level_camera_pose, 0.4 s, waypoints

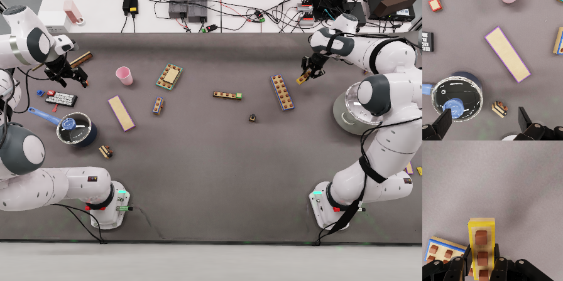R 490 1119 767, -21 96 -16, 61 0 -79, 31. L -590 905 578, 4 99 -15, 100 -5 -6, 89. Camera 1214, -1 94 34, 100 1 0
R622780442479596484561500421031 L352726395504599485600495494089

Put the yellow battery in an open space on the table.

R584774427478597487546498411000 L326745371503600491599496490089
